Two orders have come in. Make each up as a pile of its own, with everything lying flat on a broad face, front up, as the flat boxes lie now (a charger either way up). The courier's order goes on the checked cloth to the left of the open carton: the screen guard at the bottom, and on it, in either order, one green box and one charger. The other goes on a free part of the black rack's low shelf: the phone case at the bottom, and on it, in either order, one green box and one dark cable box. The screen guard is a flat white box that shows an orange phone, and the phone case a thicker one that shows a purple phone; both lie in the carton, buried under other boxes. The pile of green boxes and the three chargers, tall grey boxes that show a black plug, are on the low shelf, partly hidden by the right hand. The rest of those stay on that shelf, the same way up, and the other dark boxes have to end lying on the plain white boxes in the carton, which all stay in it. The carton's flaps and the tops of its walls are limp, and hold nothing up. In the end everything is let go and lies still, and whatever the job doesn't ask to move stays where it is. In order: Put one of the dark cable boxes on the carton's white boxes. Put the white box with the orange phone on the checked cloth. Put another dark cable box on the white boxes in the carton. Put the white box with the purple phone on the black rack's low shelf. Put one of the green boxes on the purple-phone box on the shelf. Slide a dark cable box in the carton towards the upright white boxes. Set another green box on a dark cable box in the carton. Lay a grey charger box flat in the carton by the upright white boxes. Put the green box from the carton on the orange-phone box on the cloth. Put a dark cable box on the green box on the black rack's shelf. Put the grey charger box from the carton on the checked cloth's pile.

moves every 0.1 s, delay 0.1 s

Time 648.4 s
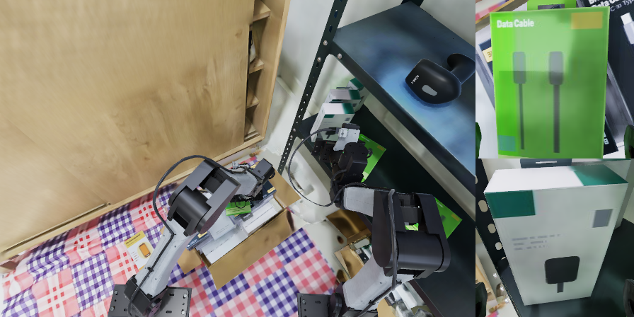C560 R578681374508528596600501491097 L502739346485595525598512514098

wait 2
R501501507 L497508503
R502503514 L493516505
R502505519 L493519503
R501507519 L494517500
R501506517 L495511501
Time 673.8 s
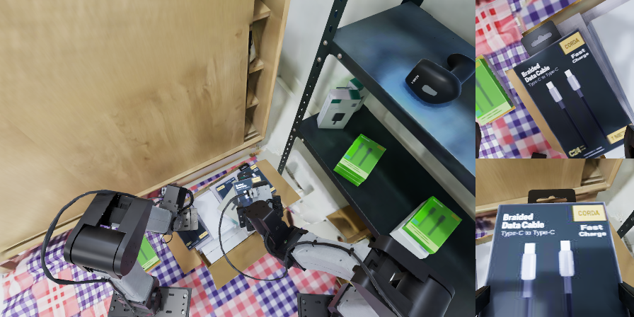C560 R515697325477560576596501528083 L451731319494596528600504508098

R541496500498511499490 L530488520501509503500
R548493501498512499490 L536487523502512503500
R536496500499509499490 L528490520502508502500
R535497499499509499490 L528493517501509503500
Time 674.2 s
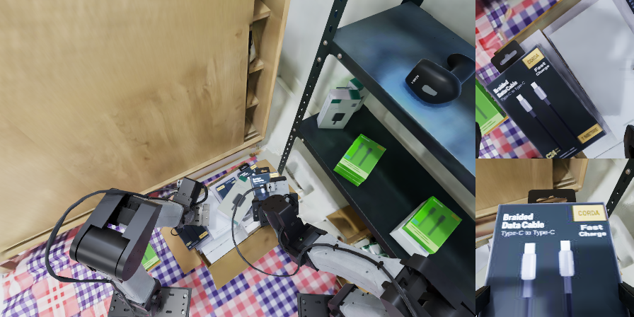C560 R528691327486559580599502516083 L463727325497595530600505494098

R539501496497510498490 L531496515500510504500
R546499496497511498490 L538496517500513504500
R534500496498508499490 L529498514500510503500
R534501495498508499490 L529500513500511504500
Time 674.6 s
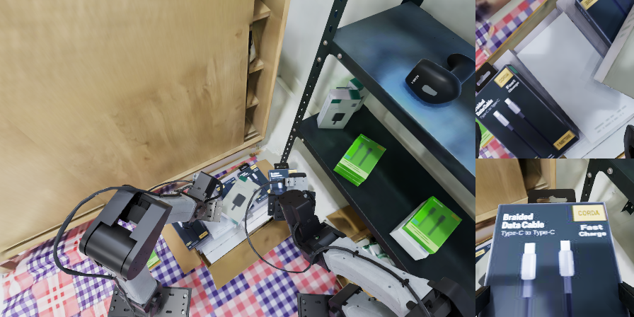C560 R539688328495559581600502505083 L472725328500595530599506484098

R537504493496509498490 L533502511499512504500
R544503492496511498490 L541502512499515504500
R532504493497508499490 L532502511500512504500
R532504493497508499490 L532504510500512504500
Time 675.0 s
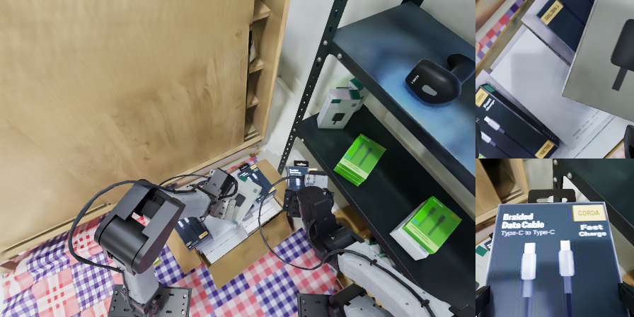C560 R551684328505559581600502493083 L483724331502595530596507471098

R536505491496509499490 L535506508499513504500
R542503491497512499490 L541507509500515504500
R530503492498508499490 L533506508500512504500
R530505492497508499490 L531507508500512504500
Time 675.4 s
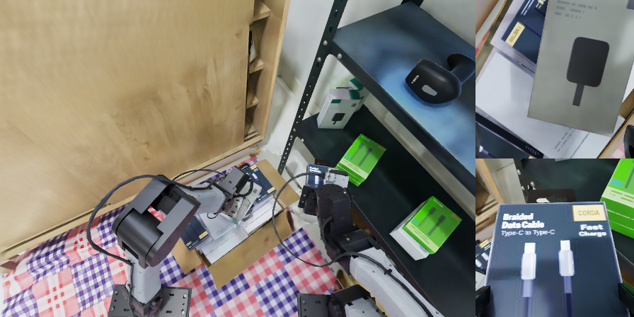C560 R563681327515558580598503480083 L494724333505595529591508459098

R534505491497510499490 L533508508499512504500
R540502492497512500490 L539509510499514504500
R529502493498508500490 L533508507500512503500
R529503494497508500490 L519514509500508502500
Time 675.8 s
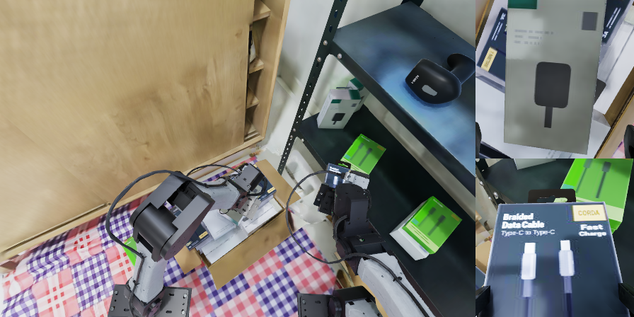C560 R575680325526558577594502467083 L504725336506596529585510448098

R532503494496509500490 L507521510499504502500
R539503493496511500490 L503526513499502502500
R528500496497508500490 L503521511
R528496498498507500490 L502513512
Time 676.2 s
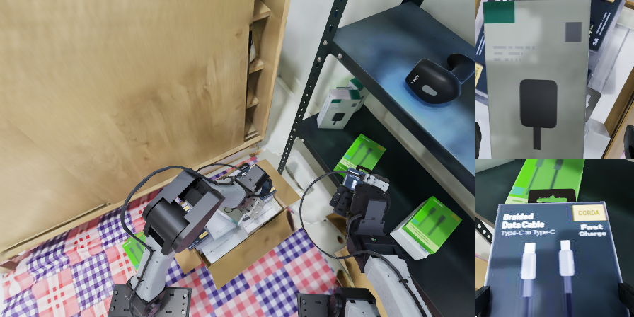C560 R588680323536560571589501454083 L506730337506596528582511444098

R531495499499509500490 L502506512501501499500
R538494498498511500490 L503504513
R528496499498508501490 L502505509
R528499496498507501490 L502505507
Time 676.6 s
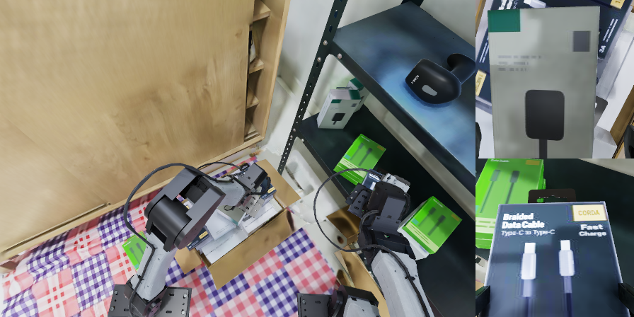C560 R599679321545560566582501443083 L506731340506595529582512444098

R531503492498508501490 L503505506
R536506488497510502490 L503505506
R526504493498507501490 L503506505
R525502491499506501490 L503506505
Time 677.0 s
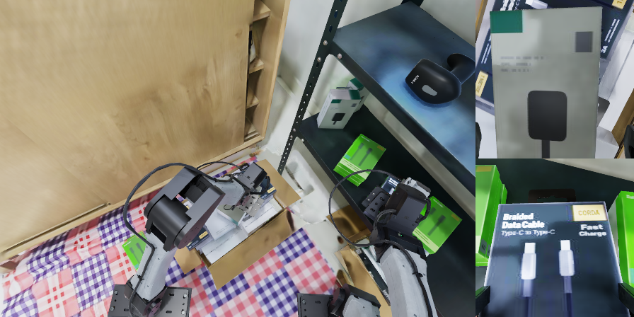C560 R612680316553563557573500431083 L506731340506595530582512443098

R528501487500506501490 L503506505
R533502482501507500490 L503506505
R522502488500504501490 L503506505
R520505486499502501490 L502505504
